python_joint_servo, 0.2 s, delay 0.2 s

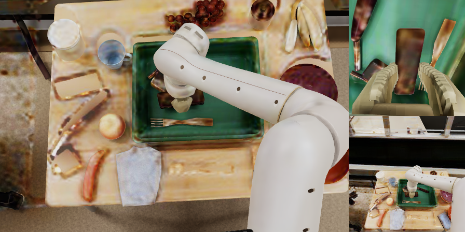R joints -11 55 55 76 -43 69 -49, 576 -80 45, 0 0 -100, -99 -11 0, 39. Camera 154 -20 1323, 28 -3 -96, -10 -99 0
arm.servo_j([-0.194, 0.966, 0.953, 1.330, -0.742, 1.211, -0.860])
arm.gripper.move(0.039)

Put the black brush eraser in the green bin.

arm.servo_j([-0.193, 0.977, 0.949, 1.330, -0.751, 1.202, -0.857])
arm.gripper.move(0.000)
